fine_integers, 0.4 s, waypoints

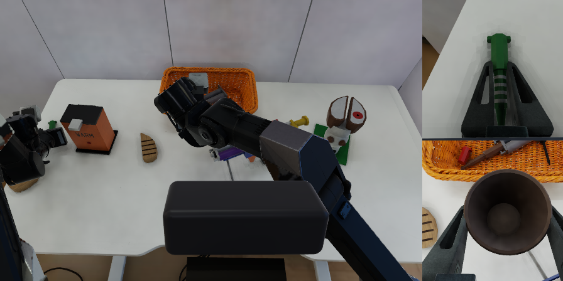R 441 53 155, 78 3 -62, 4 -100 1, 68. L 490 508 15, 83 24 -50, 28 -96 0, 16. Camera -39 20 694, 59 1 -80, 1 -100 0
44091,5348,15493,-28162,-690,-13627,6807,48992,50815,1481,-25793,-3657,-14802,1559

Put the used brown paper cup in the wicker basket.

53874,-1276,16288,-26913,-3439,-13325,6588,48992,50815,1489,-25805,-3660,-14786,412
